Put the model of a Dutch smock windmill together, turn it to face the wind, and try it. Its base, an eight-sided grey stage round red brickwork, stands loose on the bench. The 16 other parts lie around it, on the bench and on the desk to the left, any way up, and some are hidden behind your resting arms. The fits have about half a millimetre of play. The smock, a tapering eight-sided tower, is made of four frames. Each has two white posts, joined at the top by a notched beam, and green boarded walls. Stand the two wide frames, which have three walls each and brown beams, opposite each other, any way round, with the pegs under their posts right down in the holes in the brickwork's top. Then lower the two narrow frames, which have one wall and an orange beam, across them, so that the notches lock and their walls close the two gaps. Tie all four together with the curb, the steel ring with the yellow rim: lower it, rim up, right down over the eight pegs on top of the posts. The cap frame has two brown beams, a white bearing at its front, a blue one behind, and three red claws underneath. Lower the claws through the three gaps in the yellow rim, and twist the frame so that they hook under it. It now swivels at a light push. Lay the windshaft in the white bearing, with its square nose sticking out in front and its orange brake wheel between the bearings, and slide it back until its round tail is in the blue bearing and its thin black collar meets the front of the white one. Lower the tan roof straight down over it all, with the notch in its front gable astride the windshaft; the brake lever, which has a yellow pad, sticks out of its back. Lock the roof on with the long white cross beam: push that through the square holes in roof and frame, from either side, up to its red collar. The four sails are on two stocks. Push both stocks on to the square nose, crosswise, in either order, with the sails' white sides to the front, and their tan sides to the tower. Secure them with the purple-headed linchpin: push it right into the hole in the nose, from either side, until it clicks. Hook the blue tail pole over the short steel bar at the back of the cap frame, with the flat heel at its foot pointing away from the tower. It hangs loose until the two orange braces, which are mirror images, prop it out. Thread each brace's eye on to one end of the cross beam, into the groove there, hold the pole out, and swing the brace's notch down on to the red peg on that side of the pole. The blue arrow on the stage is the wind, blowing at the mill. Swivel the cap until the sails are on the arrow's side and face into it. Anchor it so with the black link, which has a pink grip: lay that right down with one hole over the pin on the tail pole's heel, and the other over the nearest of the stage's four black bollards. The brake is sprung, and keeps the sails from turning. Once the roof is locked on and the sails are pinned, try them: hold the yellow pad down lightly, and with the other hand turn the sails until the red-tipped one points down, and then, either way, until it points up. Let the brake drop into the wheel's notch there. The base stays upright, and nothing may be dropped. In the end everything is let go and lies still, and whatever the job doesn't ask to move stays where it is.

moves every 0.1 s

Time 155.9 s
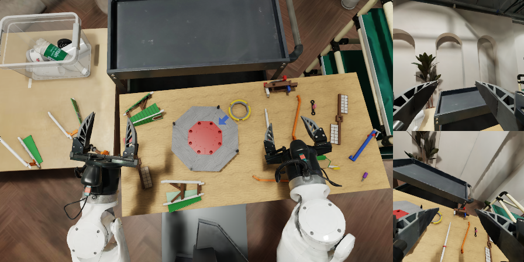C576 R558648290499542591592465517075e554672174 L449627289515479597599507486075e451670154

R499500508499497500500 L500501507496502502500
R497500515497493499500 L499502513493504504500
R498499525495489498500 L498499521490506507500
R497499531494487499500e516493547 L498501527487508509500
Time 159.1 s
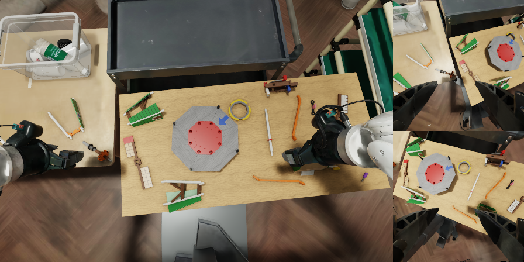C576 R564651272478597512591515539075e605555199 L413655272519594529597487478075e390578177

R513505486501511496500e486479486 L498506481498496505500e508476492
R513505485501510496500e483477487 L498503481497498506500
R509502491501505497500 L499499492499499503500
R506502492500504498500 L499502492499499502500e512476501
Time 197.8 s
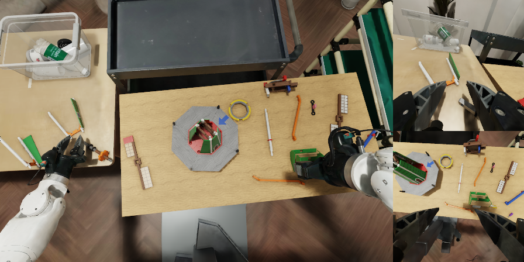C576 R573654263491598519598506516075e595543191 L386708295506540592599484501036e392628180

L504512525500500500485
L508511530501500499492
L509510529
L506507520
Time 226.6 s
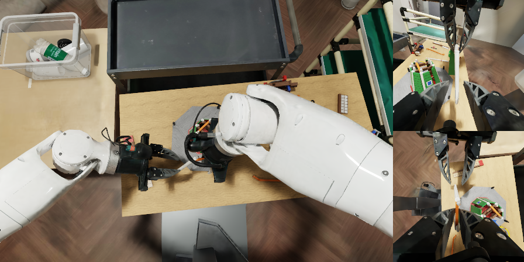C576 R503652266472595486496514599006e568552225 L486661264586550492504478403028e398587208

L490495500
L490495502
L492496501
L493497500
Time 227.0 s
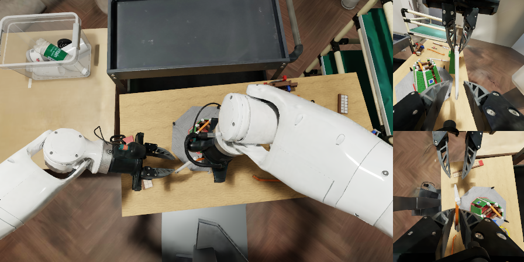C576 R503652266472595486496514599006e568552225 L482659264586550492504478403028e397587206

L494498500
L494498501
L494497500
L495498500
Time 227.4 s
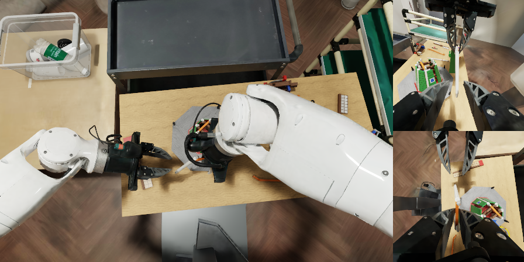C576 R503652266472595486496514599006e568552225 L480658264586550492504478403028e396587205

L497499500
L498501500e497504497
Le498504497
L499501498
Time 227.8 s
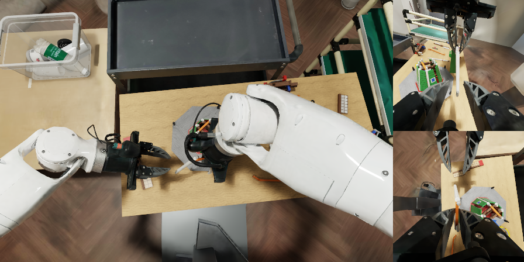C576 R503652266472595486496514599006e568552225 L480657265586551493505478403028e396587204

L499501498
hold
hold
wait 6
R505497504501496499495 L493501501501500502517
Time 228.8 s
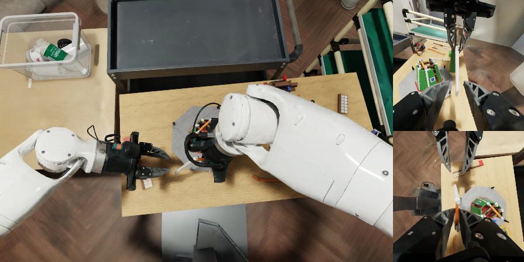C576 R503652266473595485495514599006e568552225 L479658264586551492504478403032e395588204

R511494507502492498495 L485502502503500503517
R517490514505489496495 L476502504505501504509
R520489517506485495495 L470503506505501505500
R518490518506484495495 L468503507506500505500
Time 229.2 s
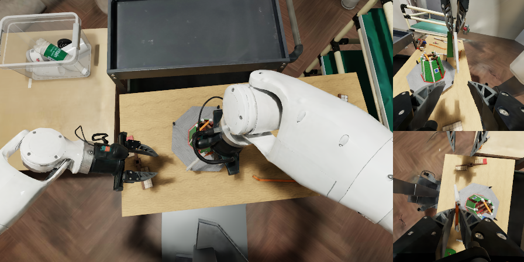C576 R510648271480597487476508597006e567551224 L469660264581558493504484401045e394588200

R516493518506485495495 L467503507506501505500
R511496518506485495495 L467503506506501505500
R508498518506484495495e496506506 L467503507506500505500e493508487
R504501517505484495495e495508508 L467503506506500505500e493510487
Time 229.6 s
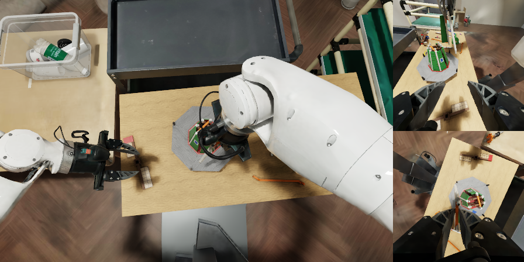C576 R514647279491599492454503588006e564552226 L456662266576565496502492400045e391589196

R500503516505484495495 L467505506506500505500
R496507517506484495495 L468505505506501505500
R492510517505484495495 L467503506506501505500
R489517517504488497495 L480501504503500503500
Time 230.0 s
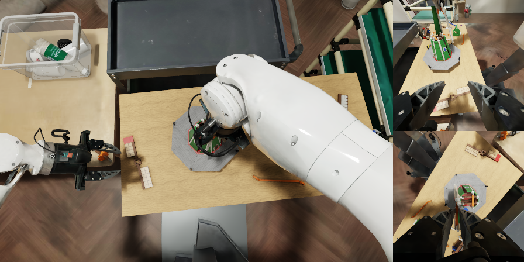C576 R512650285499600498434500575006e558555229 L443664267571570500501499400045e390591192

R487522517503492498495e488520516 L494499503
R493515510501497499495e495515511
R493515505
R495517506
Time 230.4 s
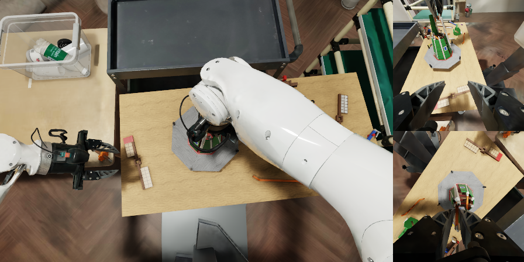C576 R508657289499600500431500572006e555560233 L442664267571571500501500400045e390591192

R496520504
R499511504
R500509502
R501510502
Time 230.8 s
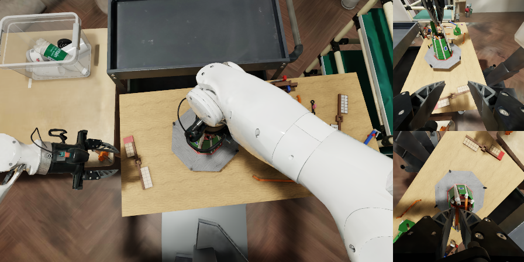C576 R507662290499600500431499572006e553563235 L442664267571571500501500400045e390591192

R502511501
R501509501
R501508501
R501507501e504506504
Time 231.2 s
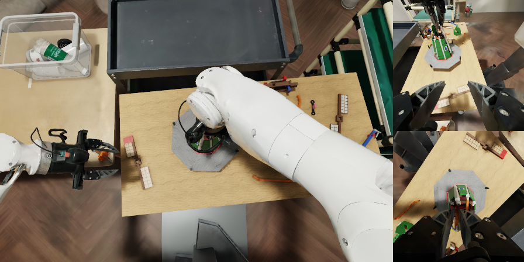C576 R508666290500600500431500572006e553565236 L442664267571571500501500400045e390591192

R501507501e504506504
R500506500
R500505501
R500503501
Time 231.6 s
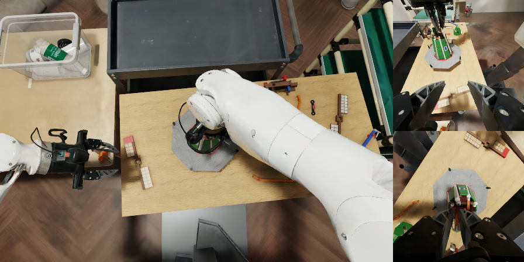C576 R508668290500600500431500572006e554566237 L442664267571571500501500400045e390591192

hold
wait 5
R500502500
R500504500
R500505499
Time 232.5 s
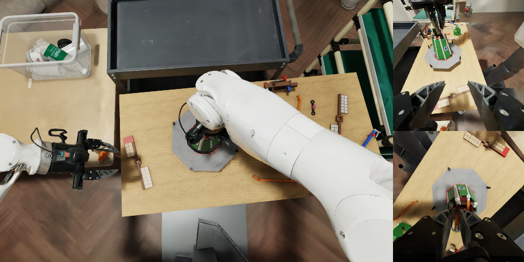C576 R507669290499600500431499572006e554567237 L442664267571571500501500400045e390591192

R500506499
R500506499501499499495
R500507499
R500506498
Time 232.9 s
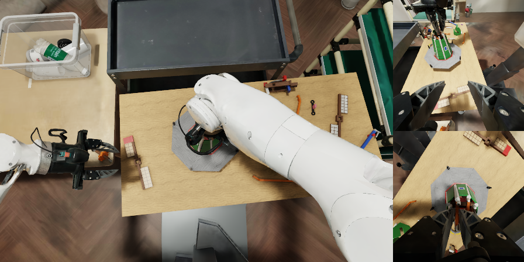C576 R507671291500600501430499572006e553568238 L442664267571571500501500400045e390591192

R500506499
R500505499
R501506499
R501506500
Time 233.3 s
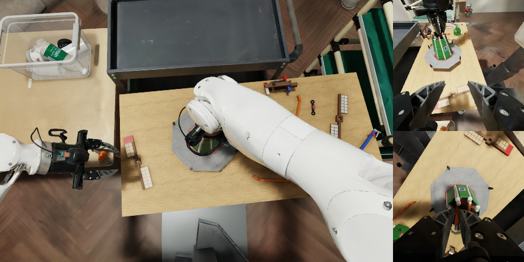C576 R507673290500600501430499572006e553569238 L442664267571571500501500400045e390591192

R501505500
R501504500
R501504500
R501505500
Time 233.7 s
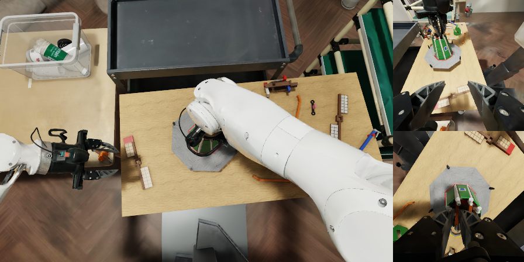C576 R507675290500600501430499572006e553569239 L442664267571571500501500400045e390591192

R501504500
R500502500
R500501500
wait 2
R501501500500500500517
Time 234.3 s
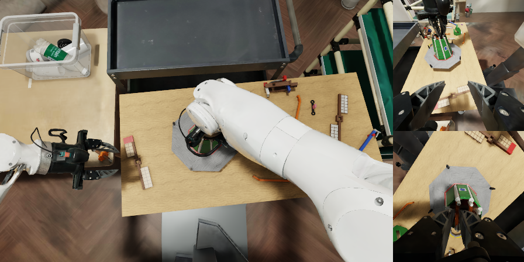C576 R507676290500600501430499572007e552570239 L442664267571571500501500400045e390591192

R501501500500500500517
R501500500499500500513
hold
hold
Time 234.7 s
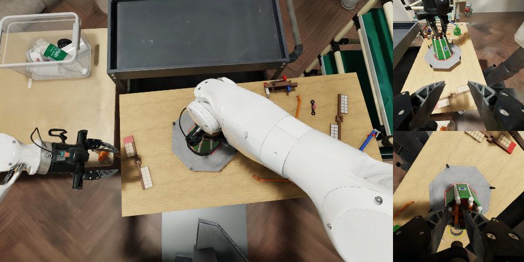C576 R507676290500600501430499572022e552570239 L442664267571571500501500400045e390591192

hold
hold
R500496499
R500492499
R500480500
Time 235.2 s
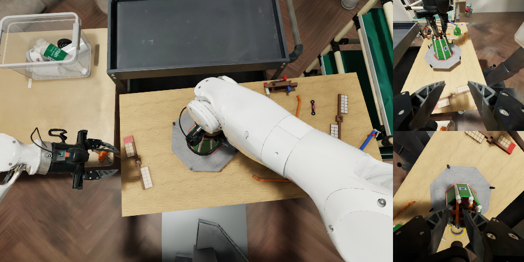C576 R508673290501600500430500572022e553569238 L442664267571571500501500400045e390591192

R499471500
R498465501501500500518
R499464500501500500518
R511477506505494502510e521490493
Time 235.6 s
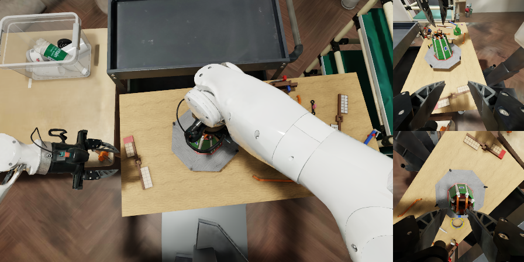C576 R508660291500600503429498570038e555563235 L442664267571571500501500400045e390591192

R522491511508488503500e532493493
R527505510508487502500
R527512511510486502500
R529516511509487501500
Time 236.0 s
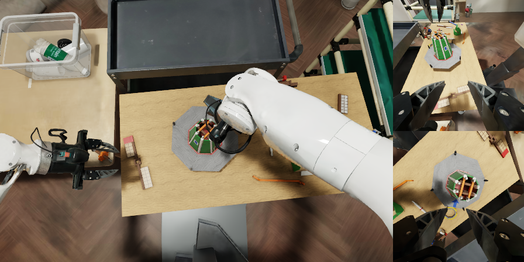C576 R519662297494599516417486554039e567562233 L442664267571571500501500400045e390591192

R529516510508487501500
R526518511508486501500e526510498
R527519512507486500500e525513500
R523522511506486499500
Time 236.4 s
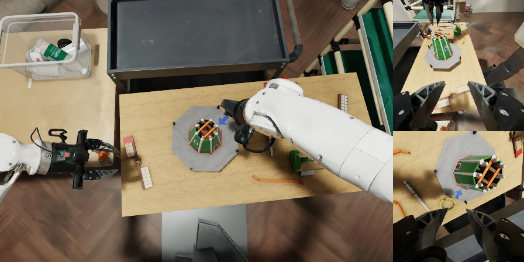C576 R529670303489596526408480533039e577565232 L442664267571571500501500400045e390591192

R523522512505487498500
R523524512504487498500
R523523514504487498500
R522525513503488496500
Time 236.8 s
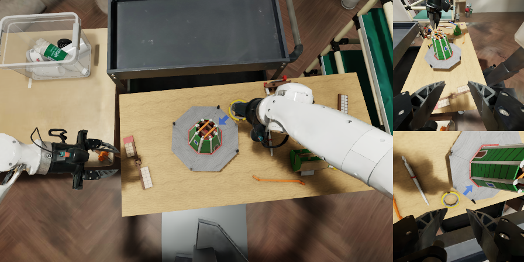C576 R538679309486594530402482511039e580571234 L442664267571571500501500400045e390591192

R521525514502488495500
R518527514500488495500e500525510
R517527515500489494500e498527511
R512525514499491495500
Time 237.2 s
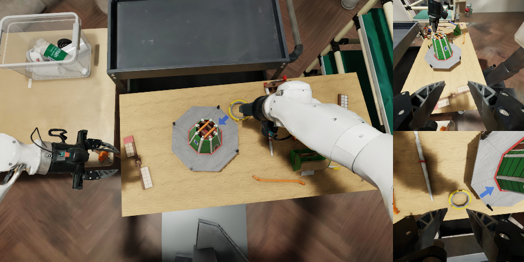C576 R545691315489595528401490494039e579580238 L442664267571571500501500400045e390591192

R509521512499492495500
R508517511499494496500
R506510506499497498500
R504508505500498498500
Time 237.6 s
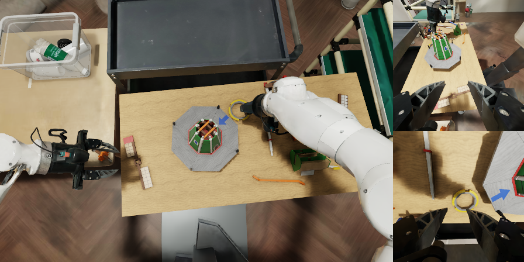C576 R548697319491596526401494487039e575587241 L442664267571571500501500400045e390591192

R504509505499497497500
R503510503499497497500
R503507504500498498500
R503506503499498498500
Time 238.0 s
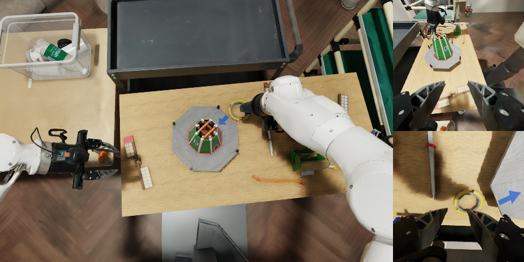C576 R549700320493597525402498483039e572590243 L442664267571571500501500400045e390591192

R503505503
R502505503500498499500
R502506502500498498500
R502505502499498498500
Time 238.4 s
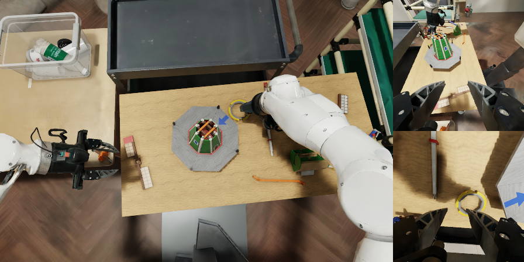C576 R550702321495597524402500480039e571592243 L442664267571571500501500400045e390591192

R501502501
R502500501
hold
hold
R498513503501500501500
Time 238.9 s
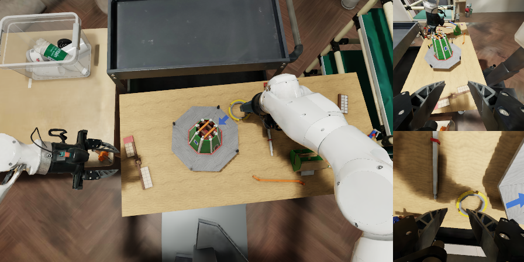C576 R550703322495597524402500480039e570595244 L442664267571571500501500400045e390591192

R495526505501499501500
R495531504
R497526507
R500517505
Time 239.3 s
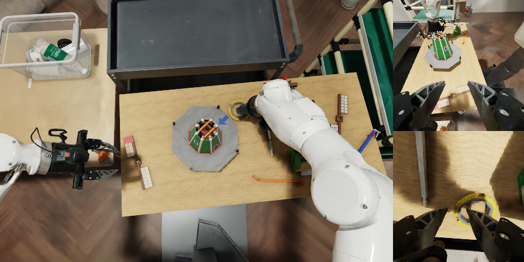C576 R548714323494597524402499479039e566605245 L442664267571571500501500400045e390591192

R499510503
R500503502
R499502501
R499500501501500501461
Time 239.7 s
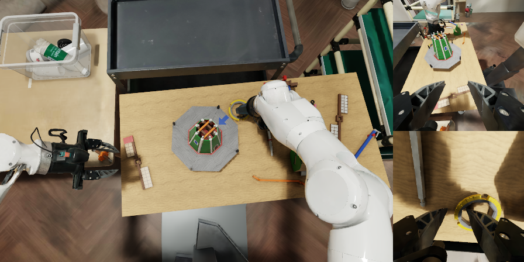C576 R548716324494597525402499479032e565607245 L442664267571571500501500400045e390591192

R499500500501500501461
R500500499500500500475
R500499500500500500487
R500499500500500500486
R500500500500500500486
R500488500
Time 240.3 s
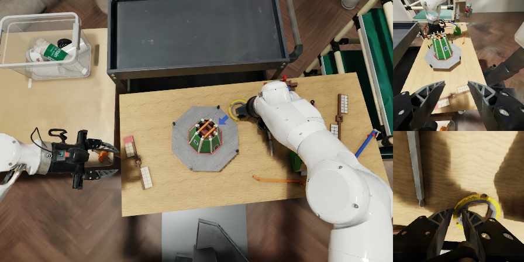C576 R548716324494597525402499479014e565606245 L442664267571571500501500400045e390591192

R500477500
R500470503
R499470502
R498482501
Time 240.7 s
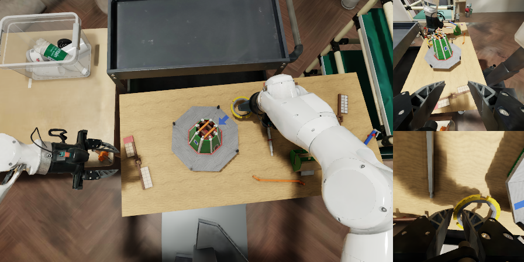C576 R549706324494597525402500479014e568598244 L442664267571571500501500400045e390591192

R498493502e505498499
Re504503499
hold
R499499501
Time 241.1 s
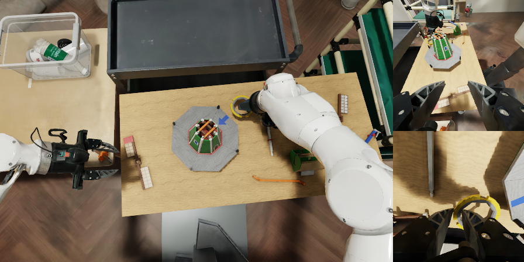C576 R548705324494597525402499479014e569597244 L442664267571571500501500400045e390591192

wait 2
R499498501
R499498501
R497491499501498503490
R495483497501496505490
R493473496502494507490
R490467493503492509490
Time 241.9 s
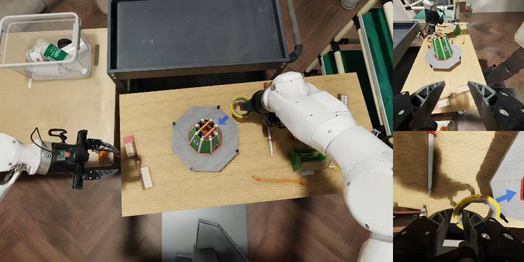C576 R546698322484595525404492472014e574591242 L442664267571571500501500400045e390591192

R489466491503492509490
R488467491502492508490
R485469490501491507490
R484469490501492505490e514484490
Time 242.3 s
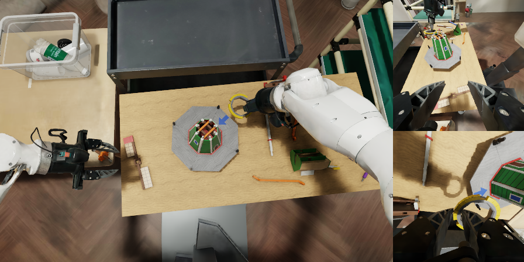C576 R541685318471593524410482460014e581582238 L442664267571571500501500400045e390591192

R481471489501492503490e510485491
R476471490501491503490
R474473488501491502490
R476474488501491501490
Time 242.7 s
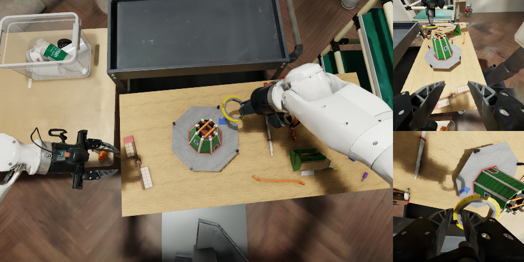C576 R533674312466592521416480449014e583576235 L442664267571571500501500400045e390591192

R474476487501490500490
R473477488502490499490
R470480485502491496490
R471484484502492493490
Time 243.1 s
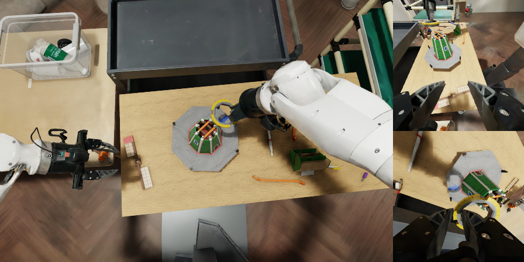C576 R523666307468593519423486438014e580570234 L442664267571571500501500400045e390591192

R480490489501495496490
R484493491501496496490
R485495490502496494490
R480494489501496495490
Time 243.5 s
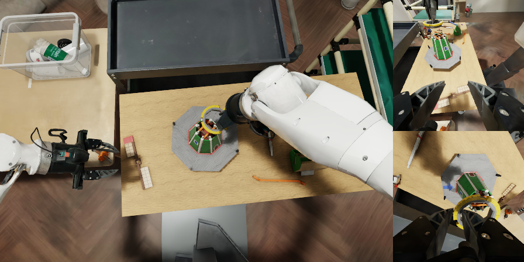C576 R517664302474595519426493434014e575565233 L442664267571571500501500400045e390591192

R487495493501497496490
R491500496501498497490
R493505496
R493507496500499499490
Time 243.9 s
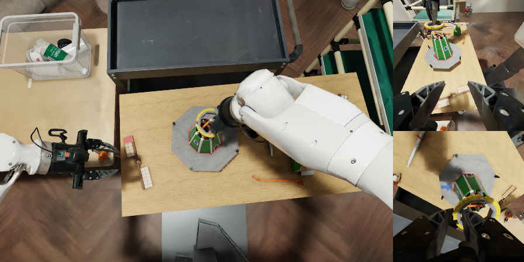C576 R514664300478596519427497432014e571564233 L442664267571571500501500400045e390591192

R494506497e489496501
R494504497500499499490e489495500
R498504498
R497504498501499499490
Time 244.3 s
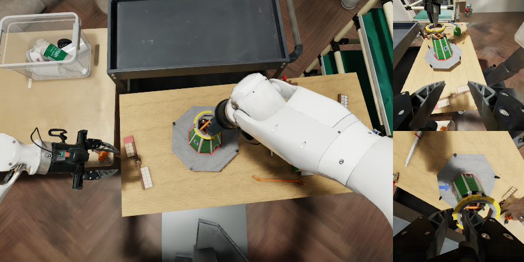C576 R512666299479596520427498431014e569563234 L442664267571571500501500400045e390591192

R497505497
R498503498
hold
hold
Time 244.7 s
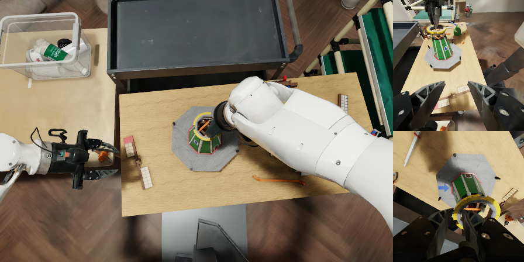C576 R512667299479596520428498431014e568564234 L442664267571571500501500400045e390591192

hold
R499502500500500499490
R499503500
R499505501
R500506501500500499490
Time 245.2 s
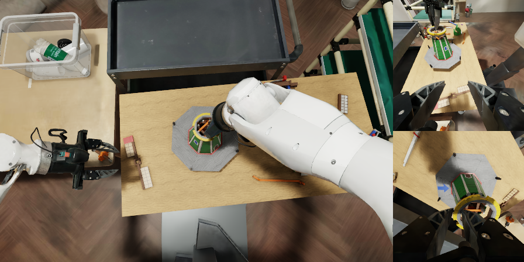C576 R511669299480596519428499431014e567564235 L442664267571571500501500400045e390591192

R500504501
R500502501
R501502501
R501504500
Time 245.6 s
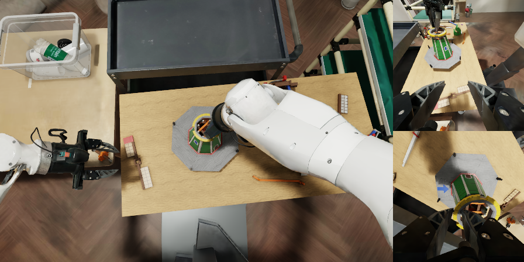C576 R511670299480596519428499431014e567565235 L442664267571571500501500400045e390591192

R500504501
R500505500
R500504501
R501504501
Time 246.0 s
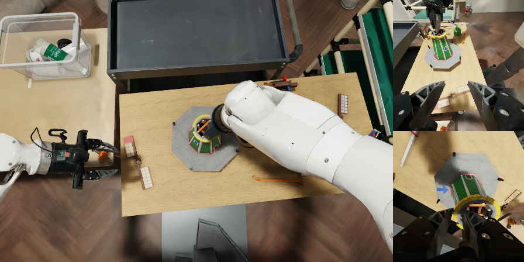C576 R511672299480596519428499431014e566566236 L442664267571571500501500400045e390591192

R500503501
hold
hold
R500500500
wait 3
R500500500500500500518
R500500500500500500518
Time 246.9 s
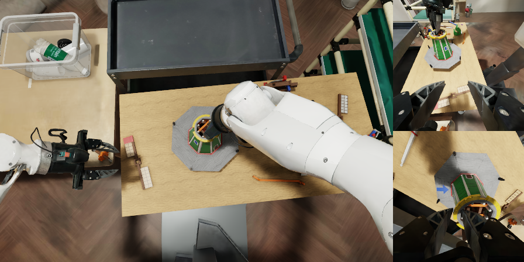C576 R511673299480596520428499431023e566566236 L442664267571571500501500400045e390591192

R500500500500500500514
hold
hold
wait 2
R501496498
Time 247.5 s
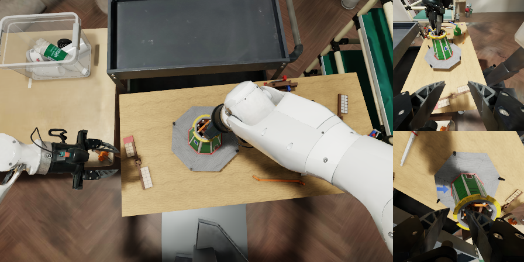C576 R511672299480596520428500431031e567566235 L442664267571571500501500400045e390591192

R502492497
R504482496
R506474495
R515478503502503499509
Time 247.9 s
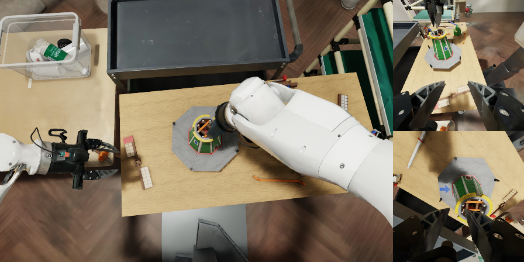C576 R513665298481596521427500431033e569562233 L442664267571571500501500400045e390591192

R522486510503506499509
R528497514503508498505
R529503517504509498500
R529507517504508498500
